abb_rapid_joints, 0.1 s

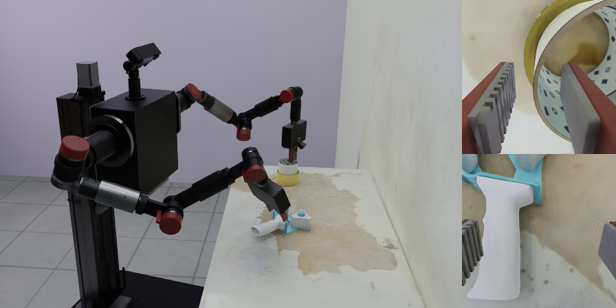R joints 156 -112 -90 -54 16 100 -30, 541 24 107, 18 50 -85, 83 -53 -14, 62. L joints -129 -49 106 -95 -50 122 -3, 468 575 96, -2 1 -100, -26 -97 -1, 24. Torso joints 441. Base. Head 0 50. Camera 897 -1459 869, -31 89 -34, 94 33 0
T_ROB_R: MoveAbsJ [155.6,-112.4,-90.4,-54.2,16.0,100.2,-30.2], vmax, fine, tool0;
T_ROB_R: g_MoveTo 61.7;
T_ROB_L: MoveAbsJ [-129.1,-49.1,106.5,-95.1,-50.3,121.9,-3.1], vmax, fine, tool0;
T_ROB_L: g_MoveTo 24.0;
Set_torso [441.0];
Set_base [0.0,0.0,0.0];
Set_head [0.0,50.0];

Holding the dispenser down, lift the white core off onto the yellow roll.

T_ROB_R: g_MoveTo 61.9;
T_ROB_L: MoveAbsJ [-133.4,-49.1,106.8,-94.0,-51.6,124.9,-3.3], vmax, fine, tool0;
T_ROB_L: g_MoveTo 40.0;
Set_head [0.0,49.9];
